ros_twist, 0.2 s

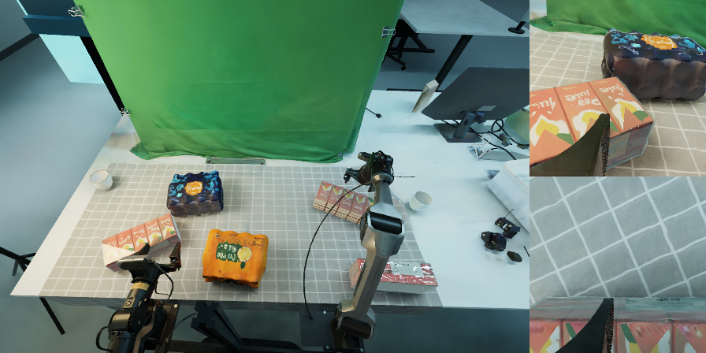R 501 -422 106, 29 -5 -96, -38 -92 -6, 92. L 180 291 139, 97 -1 -26, 2 -99 14, 99. Camera -103 -32 890, 62 0 -78, 4 -100 3

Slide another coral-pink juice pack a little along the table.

right_twist: {linear: {x: -0.002, y: 0.000, z: 0.000}, angular: {x: 0.00, y: 0.00, z: 0.00}}
right_gripper: {position: 0.092}
left_twist: {linear: {x: 0.000, y: 0.000, z: 0.000}, angular: {x: 0.00, y: 0.00, z: 0.00}}
left_gripper: {position: 0.099}
